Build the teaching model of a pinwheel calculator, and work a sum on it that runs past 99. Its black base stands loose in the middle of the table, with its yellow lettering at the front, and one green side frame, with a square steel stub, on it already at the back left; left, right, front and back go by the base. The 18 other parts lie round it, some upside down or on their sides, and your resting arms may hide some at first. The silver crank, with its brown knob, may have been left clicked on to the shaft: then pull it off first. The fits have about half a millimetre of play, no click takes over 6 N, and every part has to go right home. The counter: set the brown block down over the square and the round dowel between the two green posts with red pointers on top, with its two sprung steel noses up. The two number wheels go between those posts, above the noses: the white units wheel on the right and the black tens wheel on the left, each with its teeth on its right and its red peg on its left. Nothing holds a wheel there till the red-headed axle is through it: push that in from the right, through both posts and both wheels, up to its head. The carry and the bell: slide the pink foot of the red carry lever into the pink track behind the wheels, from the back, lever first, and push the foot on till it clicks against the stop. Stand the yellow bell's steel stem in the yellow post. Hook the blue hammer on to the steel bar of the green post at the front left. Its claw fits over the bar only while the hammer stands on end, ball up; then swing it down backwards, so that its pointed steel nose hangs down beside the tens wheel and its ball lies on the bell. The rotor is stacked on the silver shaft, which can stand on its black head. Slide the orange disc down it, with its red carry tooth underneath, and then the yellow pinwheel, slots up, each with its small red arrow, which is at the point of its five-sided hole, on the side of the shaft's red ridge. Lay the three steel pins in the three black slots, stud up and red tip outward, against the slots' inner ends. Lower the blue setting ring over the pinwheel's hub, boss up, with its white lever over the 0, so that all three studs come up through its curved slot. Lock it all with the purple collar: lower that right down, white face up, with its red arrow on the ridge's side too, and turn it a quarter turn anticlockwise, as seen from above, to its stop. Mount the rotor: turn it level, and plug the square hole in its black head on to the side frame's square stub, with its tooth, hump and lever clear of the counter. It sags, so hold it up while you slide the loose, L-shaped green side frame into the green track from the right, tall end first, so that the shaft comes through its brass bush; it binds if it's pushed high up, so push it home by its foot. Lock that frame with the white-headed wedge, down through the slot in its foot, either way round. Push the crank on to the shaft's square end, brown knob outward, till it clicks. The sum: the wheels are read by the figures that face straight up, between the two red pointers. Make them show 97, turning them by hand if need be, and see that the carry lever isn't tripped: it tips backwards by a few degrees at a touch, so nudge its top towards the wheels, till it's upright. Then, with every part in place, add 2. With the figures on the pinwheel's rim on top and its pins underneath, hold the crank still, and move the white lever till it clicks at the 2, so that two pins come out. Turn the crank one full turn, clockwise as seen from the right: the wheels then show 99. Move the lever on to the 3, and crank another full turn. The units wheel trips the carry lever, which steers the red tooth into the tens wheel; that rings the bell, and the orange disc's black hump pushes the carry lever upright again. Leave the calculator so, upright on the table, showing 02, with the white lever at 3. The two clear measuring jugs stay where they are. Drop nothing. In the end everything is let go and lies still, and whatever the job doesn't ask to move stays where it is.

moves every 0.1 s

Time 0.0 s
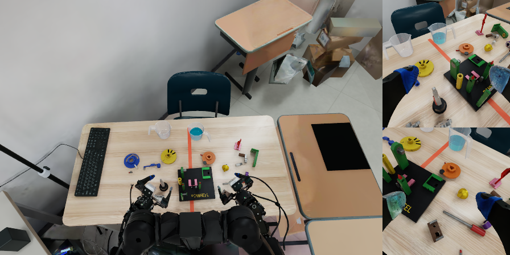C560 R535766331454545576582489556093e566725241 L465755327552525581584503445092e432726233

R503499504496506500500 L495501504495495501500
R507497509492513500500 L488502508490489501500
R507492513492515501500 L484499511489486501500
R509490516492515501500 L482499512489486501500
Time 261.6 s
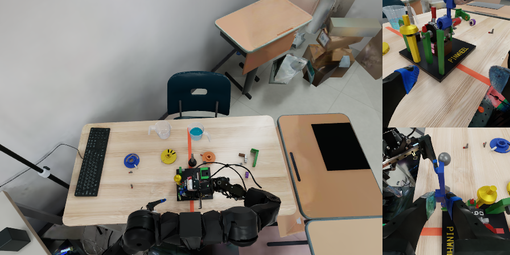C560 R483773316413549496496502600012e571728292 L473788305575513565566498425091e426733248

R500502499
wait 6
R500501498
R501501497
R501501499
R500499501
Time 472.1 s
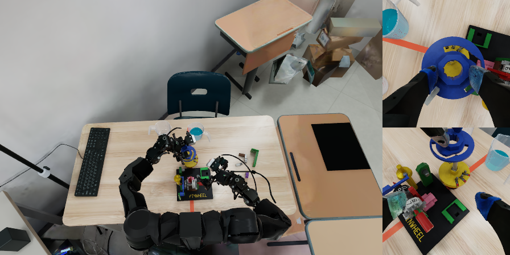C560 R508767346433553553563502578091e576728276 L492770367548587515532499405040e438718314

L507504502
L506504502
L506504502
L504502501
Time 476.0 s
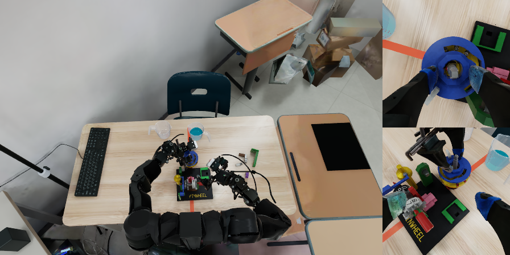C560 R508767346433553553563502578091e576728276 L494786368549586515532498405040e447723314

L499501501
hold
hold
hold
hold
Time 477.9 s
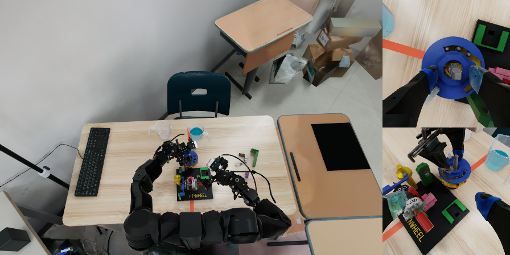C560 R508767346433553553563502578091e576728276 L494788369549586514532498405040e449723315

L500504500
L500504501
L500504500
L500503500
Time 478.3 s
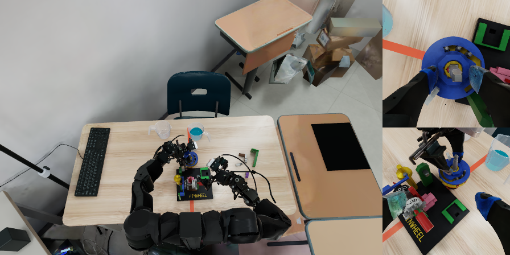C560 R508767346433553553563502578091e576728276 L494790369549586514531498405040e450723315

L500503501
L500503500
Le500503498
hold
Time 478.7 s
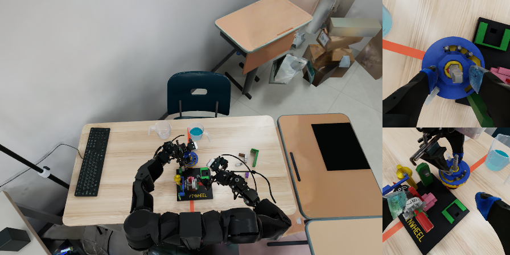C560 R508767346433553553563502578091e576728276 L494790369548586514531498405040e451723315

hold
hold
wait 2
L500501501
hold
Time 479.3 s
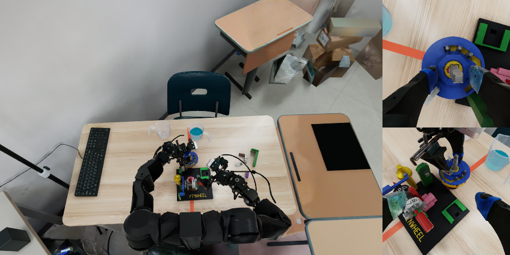C560 R508767346433553553563502578091e576728276 L495790369549586514531498405040e451723315

Le501503498
L500501500500500501514e500504498
L500500500501500500514e500504498
L502500500500499499510
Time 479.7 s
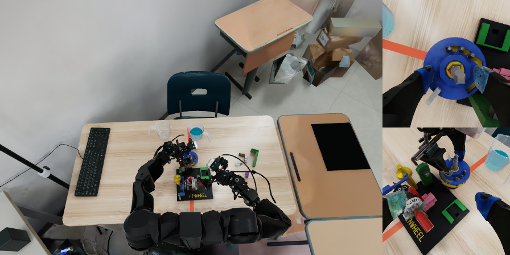C560 R508767346433553553563502578091e576728276 L495790369549586515532499405051e451723315

L502500499
L499501500
hold
hold
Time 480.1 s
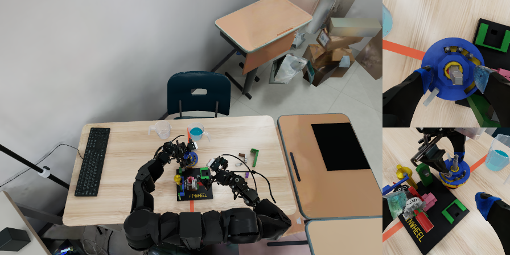C560 R508767346433553553563502578091e576728276 L495790369549586515532498405052e451723315

hold
hold
hold
hold
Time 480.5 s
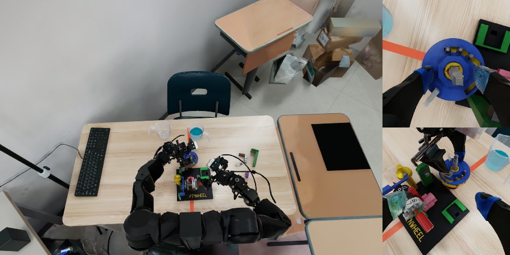C560 R508767346433553553563502578091e576728275 L495790369549586515532498405052e450723315

R511506499502508501460 L492491496
R521512497504516501460 L485483492
R528519493503518501460 L478478489502496499500
R530517493504517501473 L475478485503492498500
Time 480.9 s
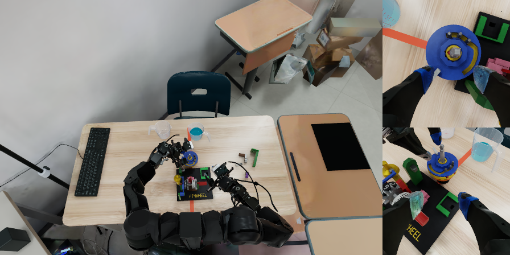C560 R516771344444547568577500564040e576728269 L488784366547586518537500407052e439723311

R524513495502512500486 L483485486502495497500
R524515494502511500500 L482487486502494497540
R528515496504513501500 L477486484503490496540
R531520493502513500500 L473485481503489496526
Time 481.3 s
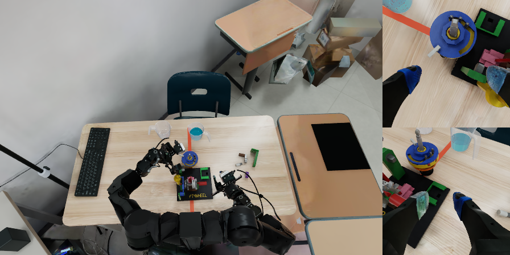C560 R526777342456544578587498550032e576727262 L479778361548583528548502412087e426722302

R530519493502513501500 L471488480503489497508
R532519494502514501500 L473487480503490497500
R532521493502514500500 L472488479503490496500
R533520494503514500500 L471488480503489496500e478490465
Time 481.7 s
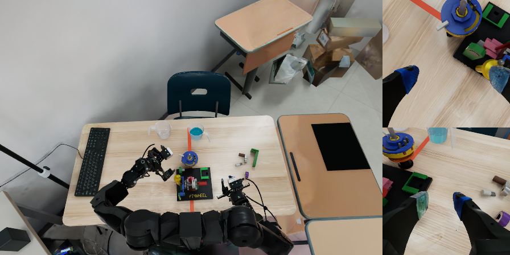C560 R538784340470539587594498534032e574728258 L466773354546580539561503421091e414718290

R533521495502514501500 L470489479503489496500e480488464
R533521495502514501500 L473489480503489496500
R533521496502514501500 L471491479502488496500
R533522498502514501500 L471491479503488496500
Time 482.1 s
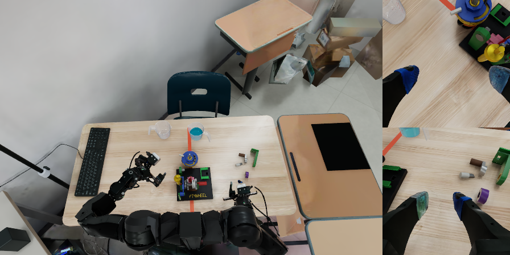C560 R551792337487536592599498515032e569732256 L454769348543575551574503433091e407711277

R529519499503513501500 L473493481503489497500
R526516503503513501500 L476494482502490497500
R524515504503512501500 L479494484502490497500
R521512505503511501500 L481495486501491498500
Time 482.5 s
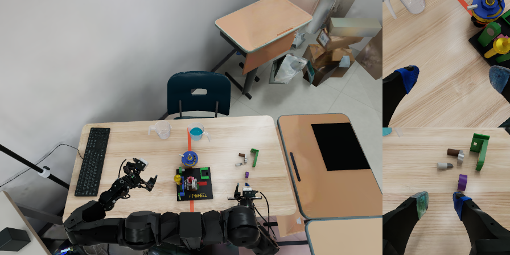C560 R560798338500532595600499500032e564737258 L445766343538570560583502444091e404702270

R516510504502509501500 L487497488501494498500
R511508505501507501500 L490498489501494498500
R508506507501505500500 L492499491500494498500
R507504508502504500500 L494499492500495499500
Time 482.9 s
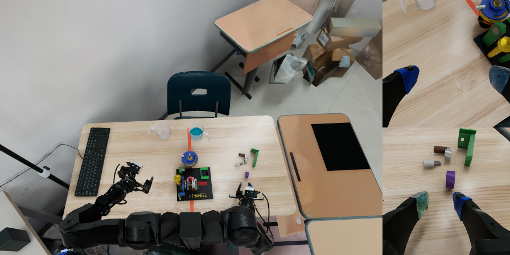C560 R565801340510530595599500490032e560740261 L440764339534568565588501453091e403695267

R506503507501504501500 L495498493501496499500
R505504505501504501500 L495499493501496498500
R505504506501504501500 L494499494500496498500
R505504506501504501500 L495499494500496499500
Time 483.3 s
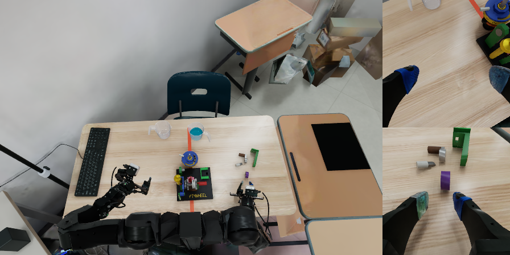C560 R567803342514529595599501485032e558741264 L437763338531566568591500458091e404692266

R504502505501503500500 L496499495500497499500
R502501502 L499501496
L500501498
L501500498
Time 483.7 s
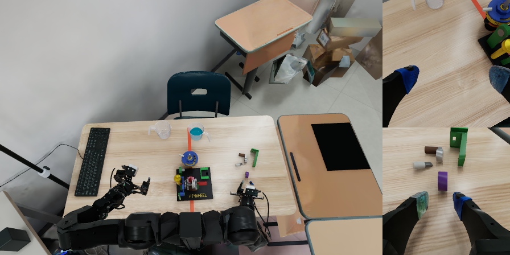C560 R568803343516529594599501483032e557742266 L436763337530566569592500460091e404691266

hold
hold
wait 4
R501501506
R502502511
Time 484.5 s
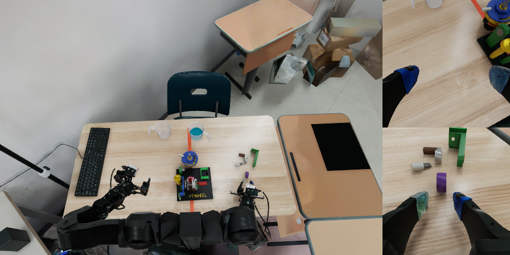C560 R569804344517528594598501482032e557742267 L437763337530566569592499460091e404691266

R501502512501499501500
R501503509
R501505507
R499503504
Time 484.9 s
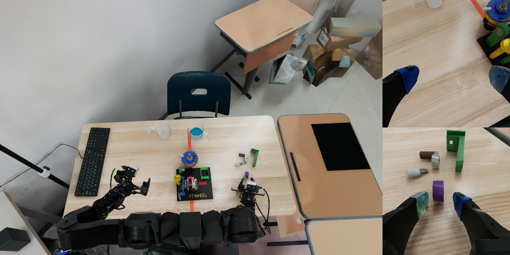C560 R570804348517527595598502481032e555743273 L437763337530566569592499460091e404691266

R498502504
R499503505
R499503507
R499502505
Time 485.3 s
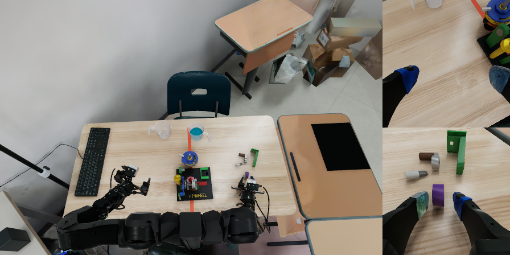C560 R571805350517527595598502481032e554743276 L437763337530566569592499460091e404691266

R499502502
R498502500
R498501500500499500474
R498501500500499500474
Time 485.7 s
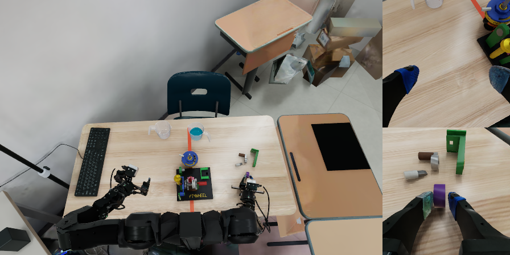C560 R571805351517527595598502481017e554743277 L437763337530566569592499460091e404691266

R498500500499499500487
R498500500500500500492
R500499501501500500492
R503502498499500499492
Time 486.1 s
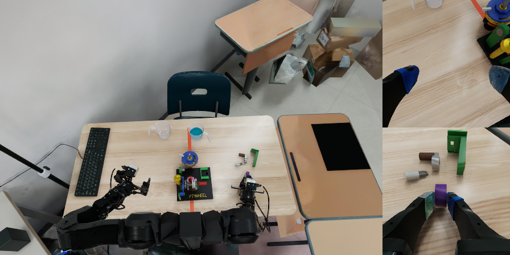C560 R571805351517527595598502482015e554743277 L437763337530566569592499460091e404691266

hold
hold
hold
hold
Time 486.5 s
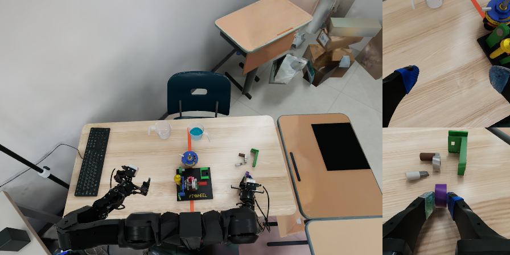C560 R570805351517527595598502482015e555743276 L437763337530566569592499460091e404691266

R498487500 L505498503507504499460
R497474500499498501490 L510495505513508497460
R485461503499491503490 L514496505516510495466
R473455506497485504490 L516495506517511495485
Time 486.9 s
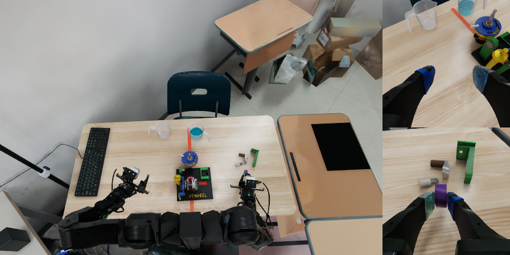C560 R565796351507532594600504491015e562739266 L442759339542549576586504450047e404694267

R461453508497483505490 L522494508519513495494
R458455508497483505490 L526491511522514494500
R456458508497484505490 L531488514524515493500
R457459507497485504490 L534487516525516493500
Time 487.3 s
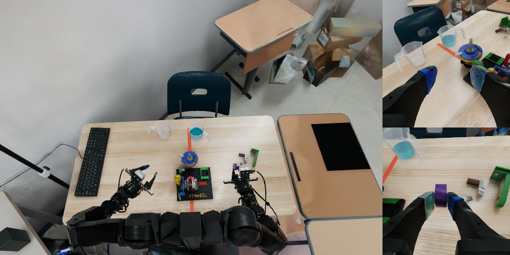C560 R550781354486537592599509511015e571732262 L452756342560524576576513436044e404704269

R456461507497486504490 L535485518525515493500
R455462506496486504490 L533484519524514493500
R454462507496486504490 L529485518521512494500
R453461509498486504490 L526486518519510495500
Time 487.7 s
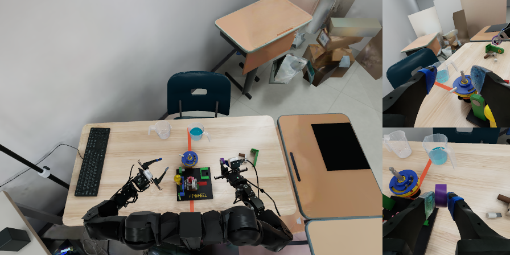C560 R533767355466543584594516530015e575729265 L467750347577493564563528428044e410719276

R453464508497485504490e494507520 L524487516518509495500
R453464507496485504490 L524488515517509495500e523524522
R451463507497485505490 L523490515516509496500
R451463507497484505490 L522488516516508496500
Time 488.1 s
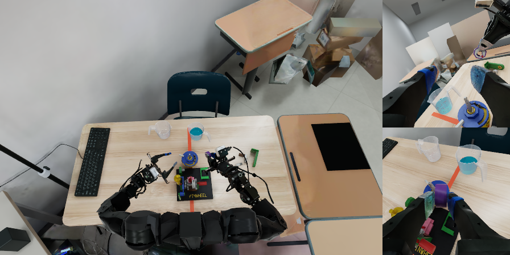C560 R512753359446547570584524549015e572732278 L478745352584471545554543428044e420729285

R452466506495483506490 L523489517509504498500
R455466507496483506490 L524489517
R463472506495483505490 L515494509
R467476505494482504490 L506497503
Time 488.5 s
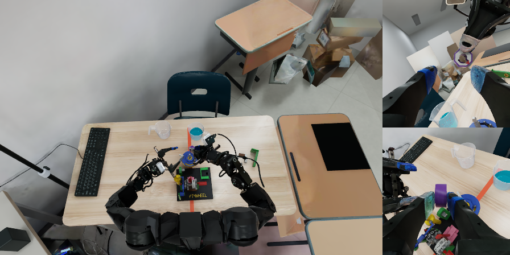C560 R494740360427546550567535566015e565733292 L485741357585467542553546429044e425731291

R483486505497490502490 L502500501
R496495504
hold
hold
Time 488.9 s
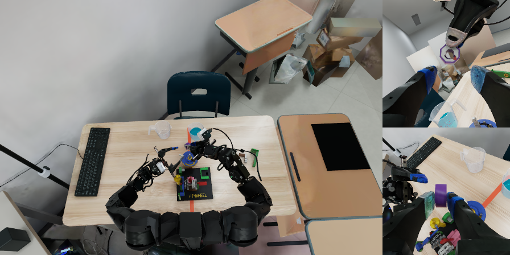C560 R491737362423545545562536570015e563732297 L485741357585467542553546429044e425731291

hold
hold
hold
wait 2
L503498503501501500500
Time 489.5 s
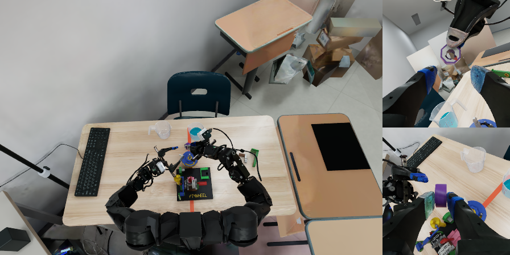C560 R491737362423545545562536570015e563732297 L485741357585467542553547429044e425731291

L507496506
L510494507501501501500
L510495506501502502500
L510495505
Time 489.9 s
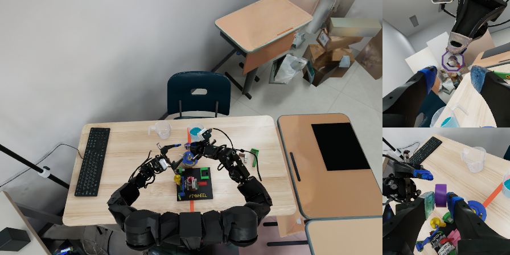C560 R491737361423545545562536570015e563732297 L489739359586468540551548429044e426731294

L509496505
L507498503
L506499503
L507498503
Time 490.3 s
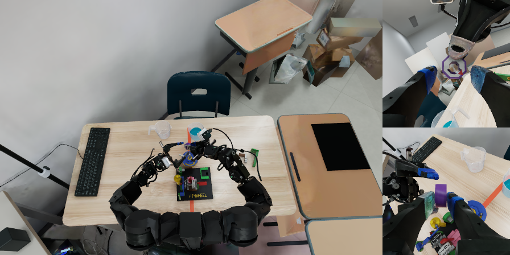C560 R491737361423545545562536570015e563732297 L491738361586468539551549429044e428731295

L508497503
L505498502
L503499501
hold
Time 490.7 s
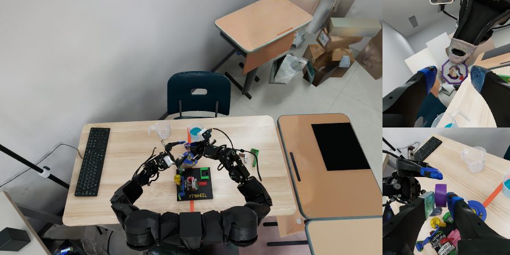C560 R491737361423545545562536570015e563732297 L493737362586468539551549429044e429731296

hold
hold
hold
L500501500500500500475
L500501500500500500475
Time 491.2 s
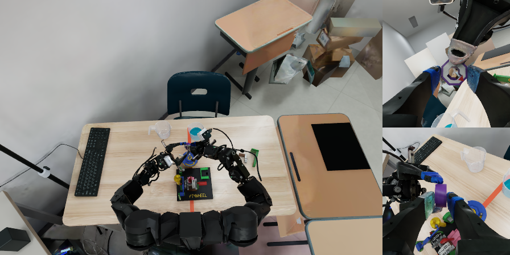C560 R491737361423545545562536570015e563732297 L494737362586468539551549429032e429731296

L500500500500500500486
L499500500500500500488
L500500500500500500488
L500500500500500500488
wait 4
R500500499500500500514
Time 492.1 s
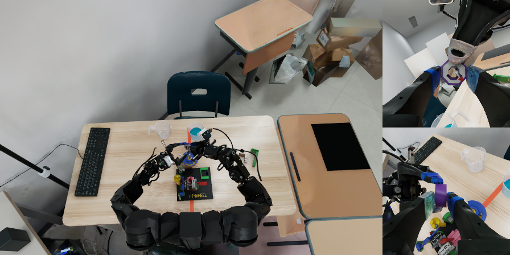C560 R491737361423545545562536570016e563732297 L494737361586468539551549429032e429731296

R500500499500500500510
R500500500500500500507
hold
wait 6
R507496496
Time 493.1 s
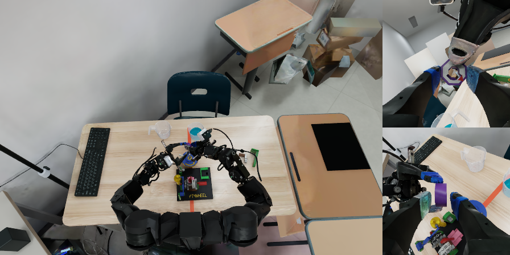C560 R491737361423546544562537570025e563732297 L494737362586468539551549429032e429731296

R513493493
R515493493
R508496496
R506497496
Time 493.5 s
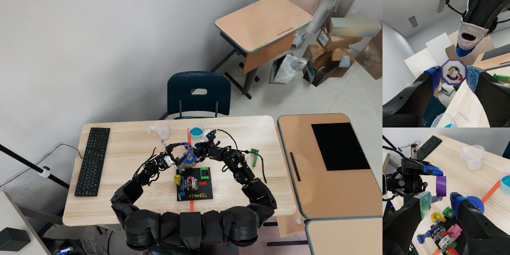C560 R496735359423546545562536570025e566731295 L494737362586468539551549429032e429731296

R507496495
R508497496e500504493
R506497496e498505494
R505497497
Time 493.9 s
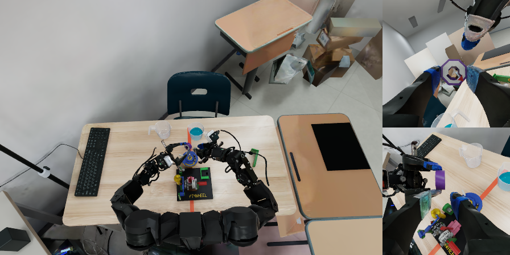C560 R499734357423546545562536569025e567731293 L494737362586468539551549429032e429731296

R505496496
R506496496
R504498498
Re497503498
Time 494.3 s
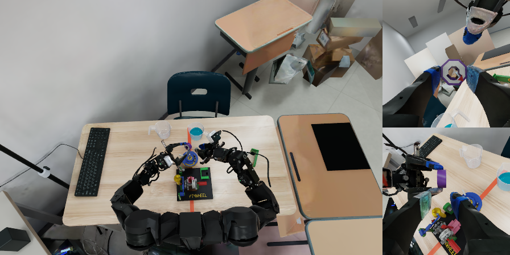C560 R500732356423546545562536569025e568731292 L494737362586468539551549429032e429731296

Re496504498
hold
hold
hold
R515501493500503497500 L495505497495494498490
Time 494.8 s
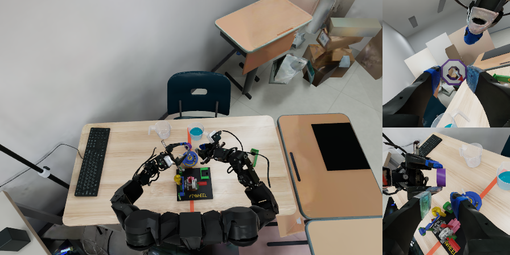C560 R501732356424546545562536569025e569731290 L494737362586468541552548429032e428731295

R531501486501506495500 L489509494490488497490
R543510484501508491540 L484514488487485496490
R544517483501508490540 L481515486487483495490
R542524484500508491540e513492459 L476519482485481494490
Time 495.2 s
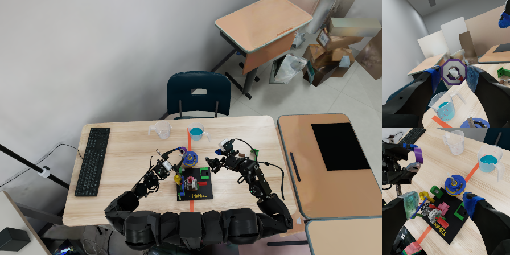C560 R517738349435554553573528562064e577727277 L487743359572473564569533436032e423732284

R541527485501507491534e507494460 L472523478483479494490
R540530487501508491521 L466528475481478494490
R539532487500508491508 L464531472480478493490
R538533488500508491500 L462532472481478494490
